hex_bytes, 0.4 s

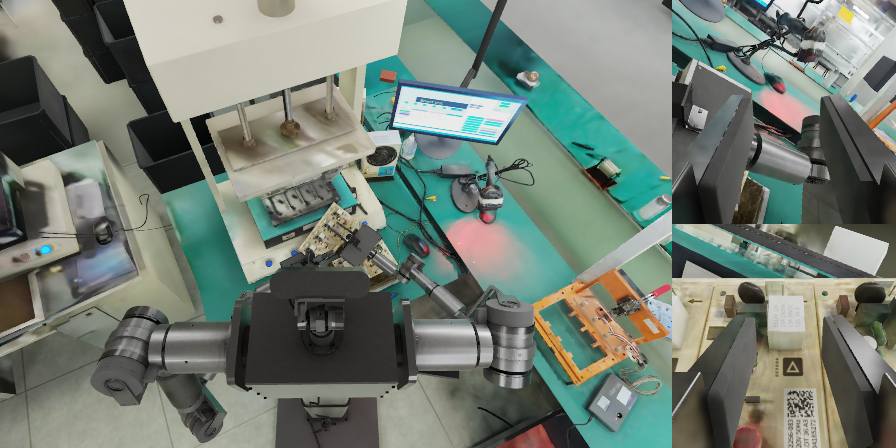R 18 1294 693, -78 -8 62, 60 -36 71, 24. L 0 1175 528, 85 5 52, 45 -57 -68, 23. Camera 1401, 1 88 48, 100 -1 0

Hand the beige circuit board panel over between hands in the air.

81081783A7FD8047FDB33800800800800800800B66
